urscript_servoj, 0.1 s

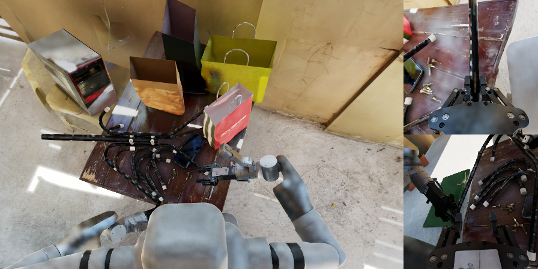R joints 0 44 -22 -109 40 31 56, 295 -35 164, 1 95 -31, 89 -15 -43, 41. L joints 22 71 43 -126 12 -2 -8, 193 78 54, 34 -76 -56, -88 -4 -48, 14. Camera 22 -20 1284, 36 -2 -93, -3 -100 1
servoj([0.0012, 0.7757, -0.3799, -1.9009, 0.6909, 0.5441, 0.9789]) # right
rq_move(107) # right
servoj([0.3762, 1.2375, 0.7478, -2.1925, 0.2096, -0.0414, -0.1355]) # left
rq_move(205) # left

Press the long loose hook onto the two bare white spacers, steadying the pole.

servoj([0.1324, 0.6174, -0.4953, -1.8609, 0.6381, 0.6272, 0.8973]) # right
servoj([0.3683, 1.1603, 0.7576, -2.1701, 0.3943, -0.0232, -0.0180]) # left
rq_move(255) # left
